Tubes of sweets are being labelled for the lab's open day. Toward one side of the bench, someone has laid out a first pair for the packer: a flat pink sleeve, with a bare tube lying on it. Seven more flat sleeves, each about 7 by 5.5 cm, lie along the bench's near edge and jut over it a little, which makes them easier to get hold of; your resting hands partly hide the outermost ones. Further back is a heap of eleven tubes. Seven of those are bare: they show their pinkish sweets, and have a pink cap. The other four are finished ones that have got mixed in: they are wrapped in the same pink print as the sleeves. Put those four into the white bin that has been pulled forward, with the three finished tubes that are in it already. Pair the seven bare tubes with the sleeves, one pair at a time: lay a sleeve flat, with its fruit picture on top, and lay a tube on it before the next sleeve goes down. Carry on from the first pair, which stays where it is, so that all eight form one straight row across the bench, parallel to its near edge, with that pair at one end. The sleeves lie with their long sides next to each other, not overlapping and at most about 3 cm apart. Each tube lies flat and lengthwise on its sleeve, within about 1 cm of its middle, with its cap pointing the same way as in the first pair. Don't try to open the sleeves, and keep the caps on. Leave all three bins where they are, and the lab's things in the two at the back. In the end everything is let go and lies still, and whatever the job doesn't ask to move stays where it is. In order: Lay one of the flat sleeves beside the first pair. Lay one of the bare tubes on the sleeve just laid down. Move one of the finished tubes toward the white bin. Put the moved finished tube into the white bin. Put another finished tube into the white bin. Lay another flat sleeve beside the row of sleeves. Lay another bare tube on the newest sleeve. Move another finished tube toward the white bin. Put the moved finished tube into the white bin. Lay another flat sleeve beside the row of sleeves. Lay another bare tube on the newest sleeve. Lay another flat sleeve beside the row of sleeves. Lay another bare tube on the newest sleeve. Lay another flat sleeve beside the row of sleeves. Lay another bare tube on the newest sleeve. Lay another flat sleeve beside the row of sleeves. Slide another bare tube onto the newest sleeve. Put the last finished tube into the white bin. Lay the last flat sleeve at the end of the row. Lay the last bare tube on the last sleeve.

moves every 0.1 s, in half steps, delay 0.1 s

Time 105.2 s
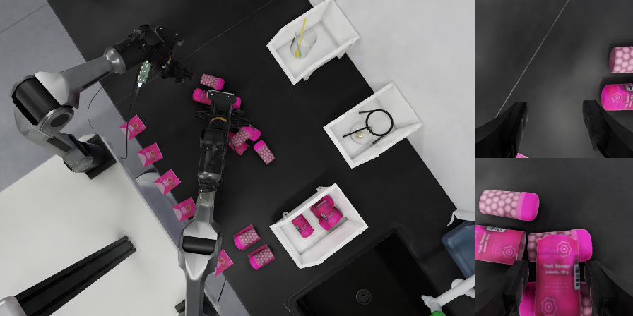C586 R492728304509582556599499485052 L450719327498600505594503466052

R500500500500500500486
R499490498500500500486
R501478497500500500486
R514466477499498498493
R528454453497498497493
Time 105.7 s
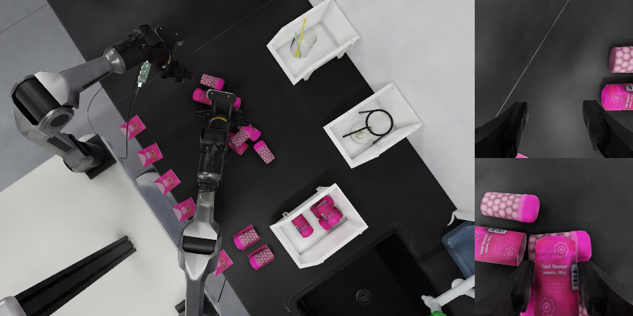C586 R492727303509582556599499486041 L450719327498600505594503466052

R553452416495496493493
R577446392496494491490
R592450375498494490490
R595458367495492489490
R590468362493492490490
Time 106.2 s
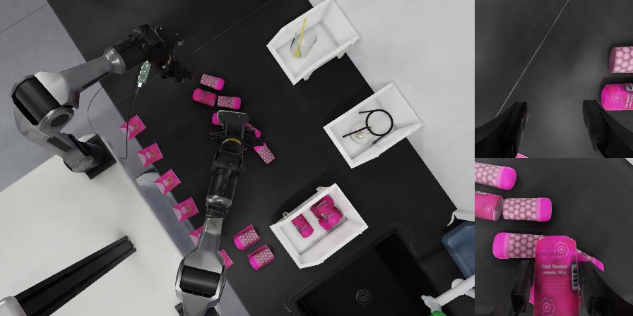C586 R506717281512585552599491492041 L450719327498600505594503466052

R588474361492490491490
R587478359492492491490
R585482360490492491490
R583484361489492494490
R583488359487490495490
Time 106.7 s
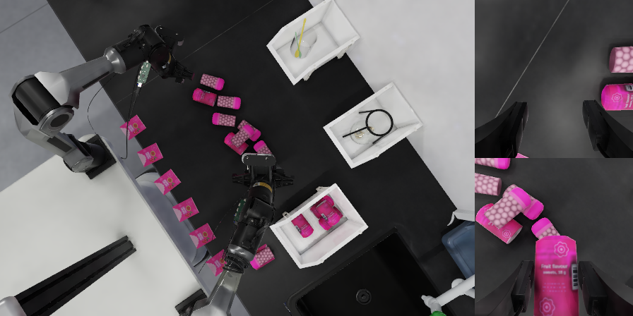C586 R523709255516585550598482499041 L450719327498600505594503466052

R578494354485490496490
R574498354484490498490
R570500356483490501490
R569502358484490503490
R551508386487490506490
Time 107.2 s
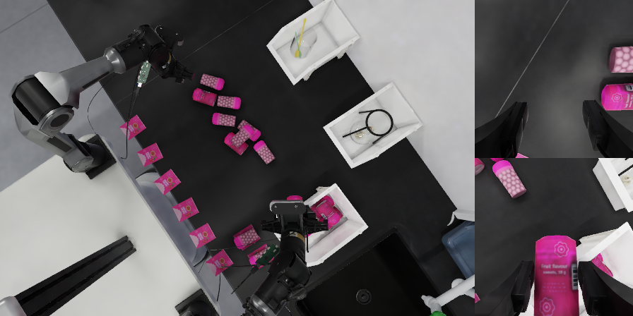C586 R543701226522586546596472508041 L450719327498600505594503466052

R532516414489492509490
R507524456493496514490
R493526484496498515490
R487526499500500515490
R486526502500500515490
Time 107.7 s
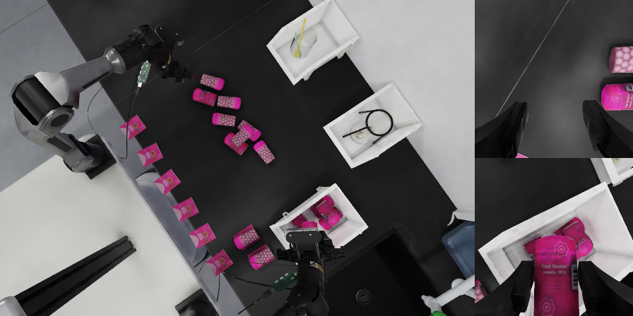C586 R550698212523588542594469514041 L450719327498600505594503466052

R486526502501502517490
R486528502499502518490
R487526501498502516490
R492524501499502512490
R496516500499502507490
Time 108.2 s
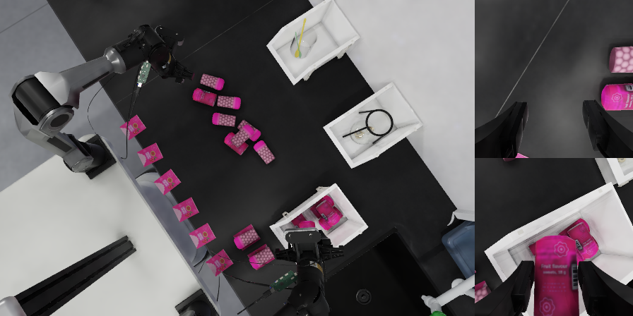C586 R549700212518588543595474514041 L450719327498600505594503466052

R498510501
R497506499
R497504499
hold
hold
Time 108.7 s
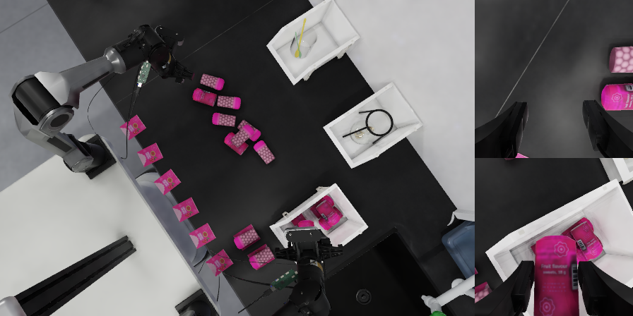C586 R548701212517589543596475513041 L450719327498600505594503466052

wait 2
R502526499
R506550499
R512582503
R521602508
R521596513
R520580515
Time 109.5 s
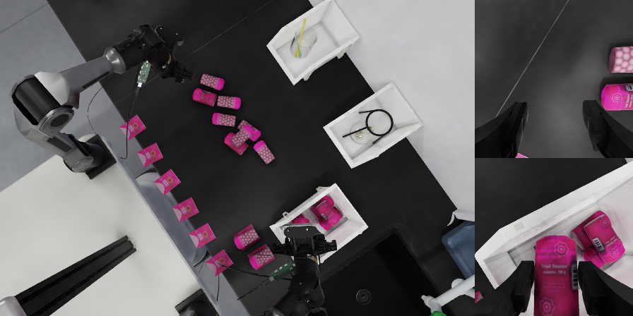C586 R549718213515590542597478513041 L450719327498600505594503466052

R515552515502498495490
R512534512502498495490
R507516510500496496490
R503504507
R499502503
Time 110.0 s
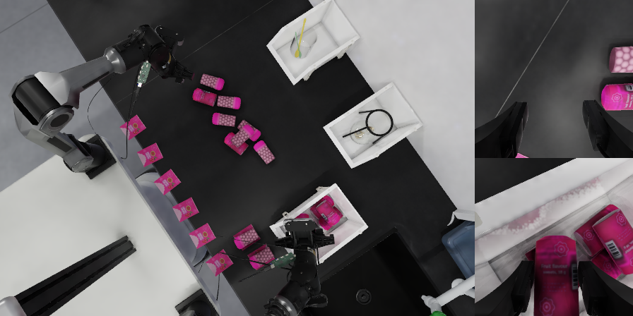C586 R551726214517589543597477511041 L450719327498600505594503466052

hold
hold
R499502503498496496514 L515502500502498499540
R499502503499498498511 L530504500502498499540
R497488499499498498506 L570506500505498498526
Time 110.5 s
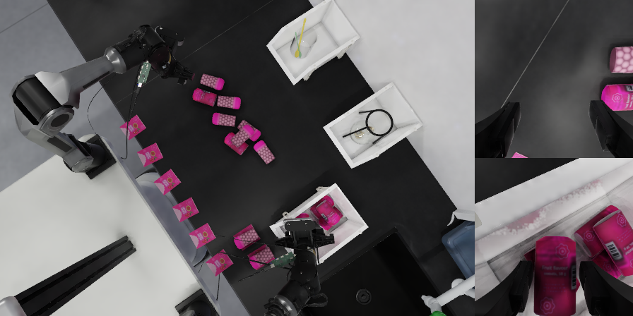C586 R551726215517589543596476513051 L451720327498600504594503467085

R497474493 L605504500509498496507
R493446488 L626504498511498495500
R489416485 L632504497512498493500
R477378482501506502500 L606500497511498495500
R464354478500512504500 L580496498509498496500
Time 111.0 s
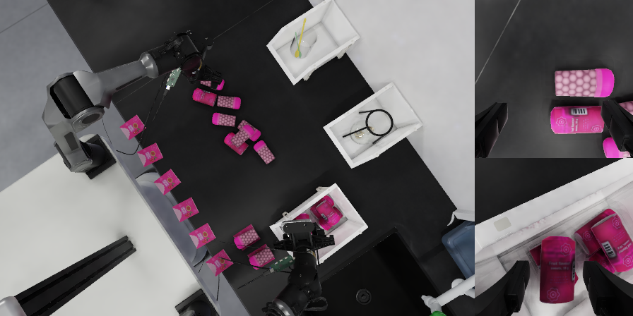C586 R549719213516589542596476515051 L473724327501600509594502467091

R420410456495534519500 L542488501507498497500
R381474438489552531500 L519482505505498498500
R357528427486564537500 L507480506
R351550423482570538500 L504478505
R353552424480572535500 L504480505
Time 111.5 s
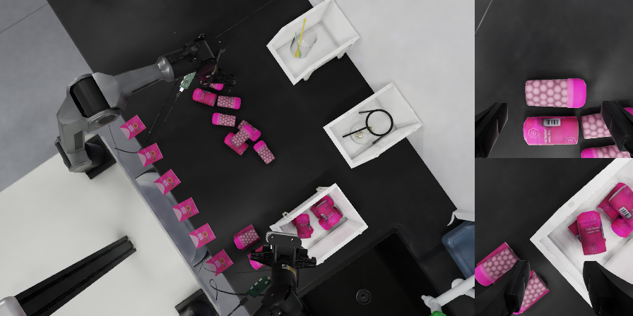C586 R526709202512595530598493484051 L480725326501599510595502468091

R357552423479574533500 L504480505
R361554421477572527500 L505482502
R363556422474570526500 L504484500
R371554423473568523500 L503488501
R375552424471566519500 L503490501
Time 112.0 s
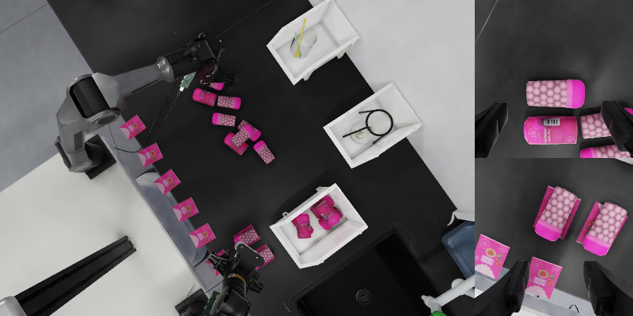C586 R496718188503599513579506439051 L480724327502599512595502468091

R405544437473554514500 L500496500
R431536447475542509500
R467522464480524504500
R488516473486510502500
R499512478487502499500
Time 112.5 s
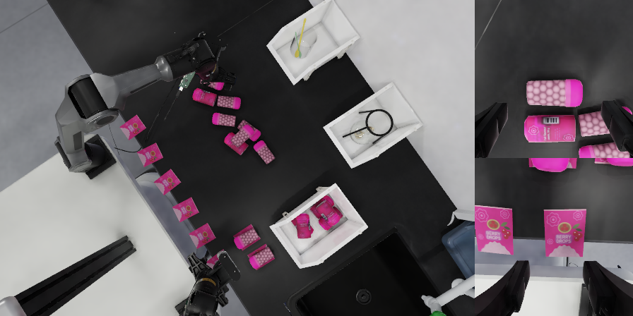C586 R482723181499600506560505420051 L481723327502599512595502468091

R502512480487500499500
R503512481487500499500
R503510481487500499500
R504510483489500500500
R501508487491500500500
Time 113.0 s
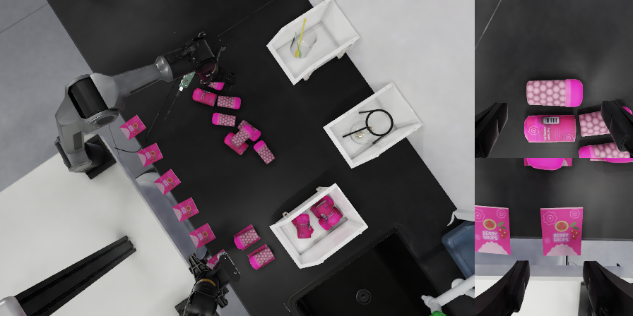C586 R482723180500600504560503420051 L480723327502599512595502468091

R501506493494500501500
R501504497
hold
hold
hold
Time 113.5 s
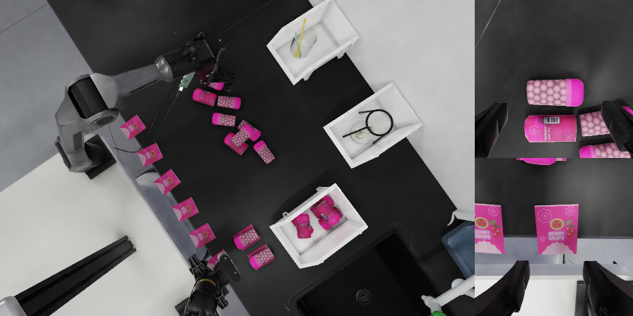C586 R482724179500600501560501420051 L480723327502599512595502468091

hold
R500518500500498500521
R499538498500498500521
R499556498500498500511
R502562505
R503550507
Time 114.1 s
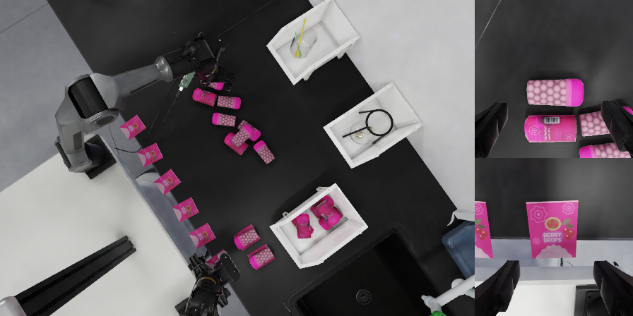C586 R482731178499600498560499420071 L480723327502599512595502468091

R503538507
R501520506
R500508504
R500502504
hold
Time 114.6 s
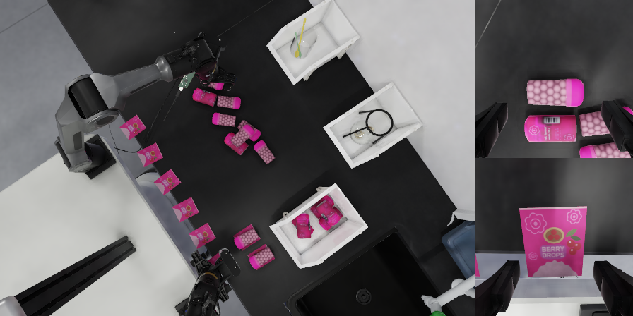C586 R482736178499600499560499420071 L480723327502599512595502468091

hold
R500500500502500499495
R500500500502500499495
R501500502502500499492
R501498502502500499492
R501498502502500499492
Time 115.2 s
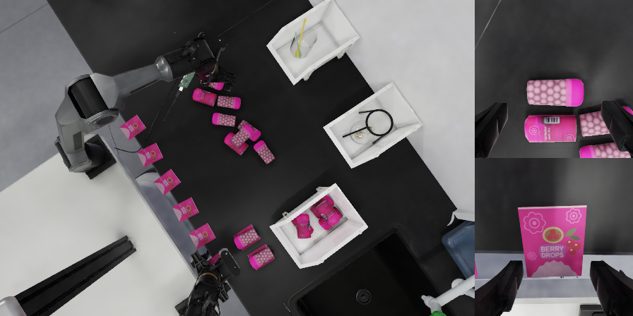C586 R482736178500600499560499420061 L480723327502599512595502468091

R501498502502500499492
R501498502500500500492
R501500502500500500492
R500486500500500500492
R500474500500500500495
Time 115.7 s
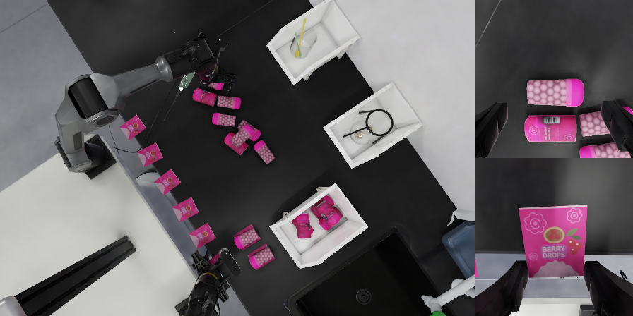C586 R482736178500600500560500420053 L480723327502599512595502468091

R505450515501500502495
R508432527499502503506
R521434574496502506500
R531442611494504511500
R540456642493506514500
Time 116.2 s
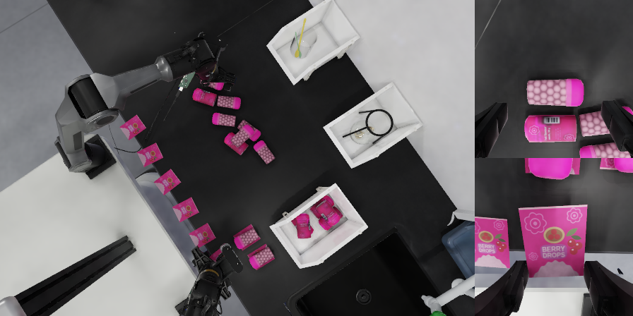C586 R485725189498600500560501420053 L480723327502599512595502468091

R541472648489506516500
R532482619491504515500
R523492588492504512500
R510494544495502509500
R503492516498502505500
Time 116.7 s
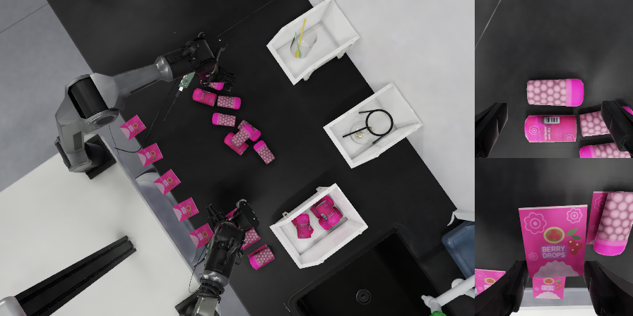C586 R492724213491599493558500419053 L480723327502599512595502468091

R499488503
R498484501
R498484501
R497484499
R499488498
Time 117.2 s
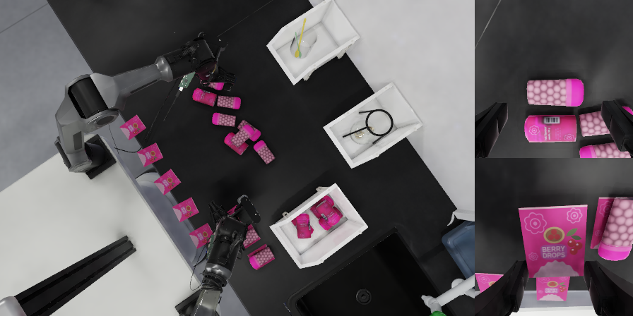C586 R492724214490599492558500418053 L480723327502599512595502468091

R500490500
R501490502
R501492502
R500496500
hold
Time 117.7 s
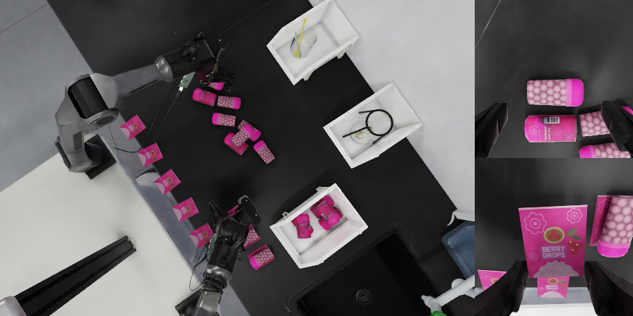C586 R492722214489599493558501418053 L480723327502599512595502468091

hold
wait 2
R503518501498502501500 L502518499504502498500
R507534501499506503500 L502536499507504495500
R508552503499506503500 L505550502508504494500
R507566501497506503500 L510556507508502492500
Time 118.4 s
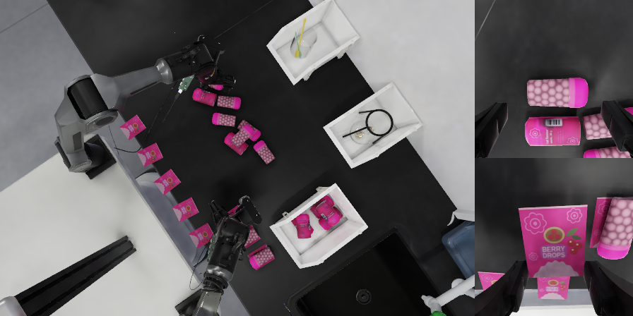C586 R493725214488599494556501417053 L479728326502599514594502467091

R503560501 L510546509506500493500
R502548499 L510540509
R500530500 L507528506
R500520500 L504518505
R499514498 L503510503
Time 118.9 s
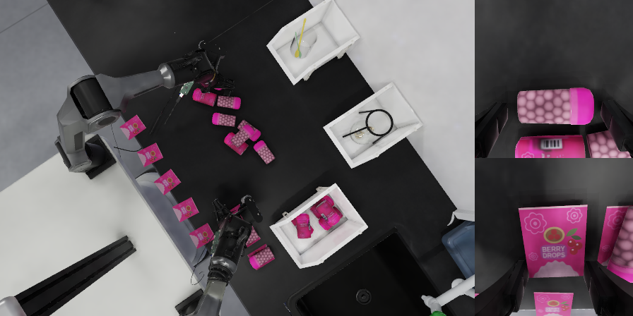C586 R493732214487599493555501416053 L480733327505599516594501467091

R499512498 L503508503
R499512498 L503510503
R499512498 L503510503
R499510498 L503508503
R499506498 L501504502
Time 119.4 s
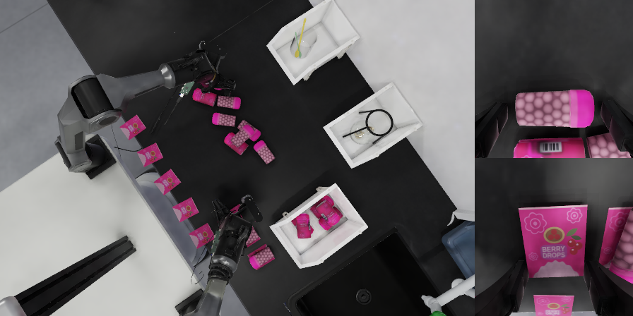C586 R493733214487599493555501416053 L480734327505599516594501467091

hold
hold
hold
R500500500500498500514 L500500500500500500493
R500500500500498500507 L501500502500500500493
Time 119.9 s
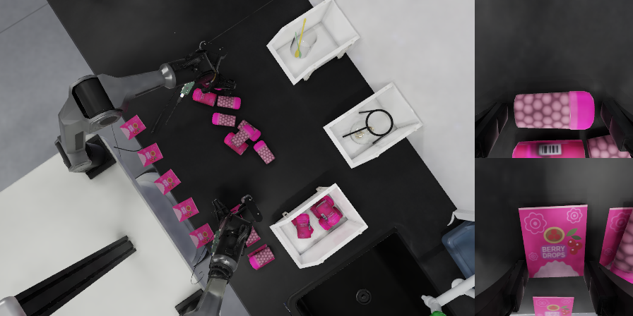C586 R493733214487599493555501416058 L481734327505598516594500467089

R500488500 L500500500500500500486
R499478498 L500500500500500500486
R502456495 L500488500500500500486
R503434492 L500476500500500500486
R518428457502500495500 L500450491498506501486
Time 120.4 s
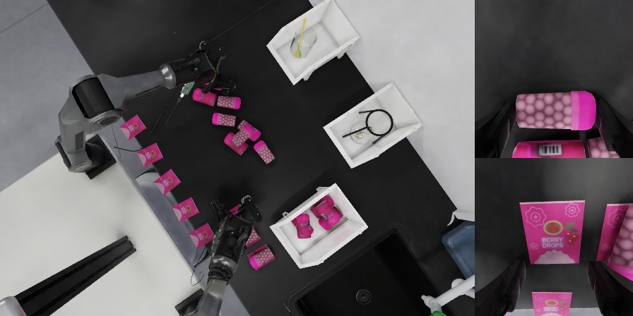C586 R493731213486599492555501417060 L481734327505598517594501467073

R533434420505500491500 L502422484498510501493
R545454382504498489500 L511410436499538503493
R551470362503496488500 L522412390498562505493
R553480357503494488500 L530434349494584507490
R556484358503492488500 L528456330493594510490
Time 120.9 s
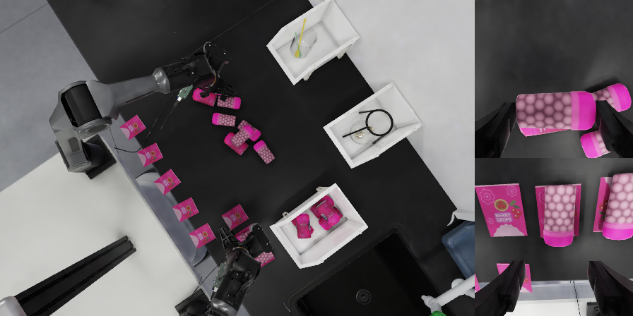C586 R500720194491600496554502416060 L483722317506599516585503447073

R557490361503492488500 L524478326493600510490
R556498364503492488500 L524488326492600508490
R546504390502492490500 L524492326493600505490
R536508417500492491500 L522492327493600503490
R524506455499494494500 L522492325494600501490
